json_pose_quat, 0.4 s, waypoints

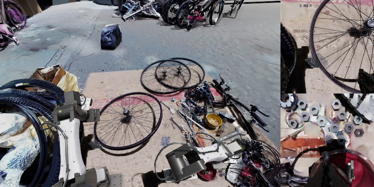R 37 -446 75, 2 -29 -96, -100 7 -4, 5. L 274 275 325, 48 0 -87, 2 -100 1, 94. Camera -119 8 894, 69 -5 -72, -9 -100 -2
{"right": {"position": [0.037, -0.446, 0.075], "rotation": [0.091, 0.671, -0.727, 0.114], "gripper": 0.005}, "left": {"position": [0.274, 0.275, 0.325], "rotation": [0.001, 0.968, 0.009, 0.250], "gripper": 0.094}}

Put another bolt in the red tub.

{"right": {"position": [0.005, -0.420, 0.043], "rotation": [0.074, 0.644, -0.758, 0.064], "gripper": 0.000}, "left": {"position": [0.274, 0.275, 0.326]}}
